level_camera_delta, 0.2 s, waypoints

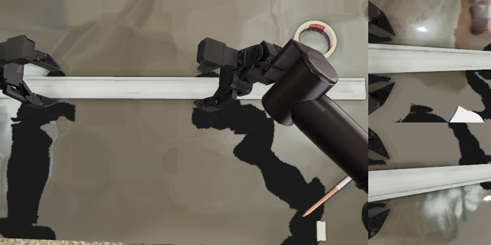R 37 1022 339, -54 84 7, 13 0 99, 77. L -302 1020 342, 52 85 0, -1 0 -100, 75. Camera 1039, 0 97 24, 100 0 0

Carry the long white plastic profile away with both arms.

R502478500500500500501 L499477501500500500501
